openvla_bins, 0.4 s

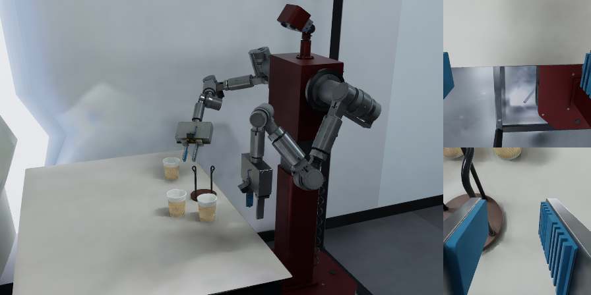R -131 42 2004, -14 84 -52, -97 -2 24, 30. L 105 194 1579, -1 93 37, -33 -35 88, 74. Camera 857, 0 -94 -34

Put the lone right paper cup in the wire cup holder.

91 81 149 146 180 112 103 128 128 128 128 128 128 255
